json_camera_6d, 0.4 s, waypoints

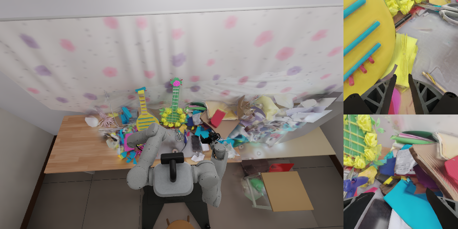R 293 166 1281, -24 -40 89, 95 -30 12, 82. L -188 214 1390, 46 2 89, 69 62 -37, 23. Camera 1374, -2 -49 -87
{"right": {"position": [0.293, 0.166, 1.281], "rotation": [-0.214, -0.868, -0.448, 0.948, -0.296, 0.119], "gripper": 0.082}, "left": {"position": [-0.188, 0.214, 1.390], "rotation": [0.554, -0.787, -0.271, 0.694, 0.617, -0.371], "gripper": 0.023}}

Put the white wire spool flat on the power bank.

{"right": {"position": [0.293, 0.166, 1.281], "rotation": [-0.214, -0.868, -0.448, 0.948, -0.296, 0.119], "gripper": 0.082}, "left": {"position": [-0.328, 0.213, 1.312], "rotation": [0.336, -0.923, -0.188, 0.896, 0.375, -0.238], "gripper": 0.024}}
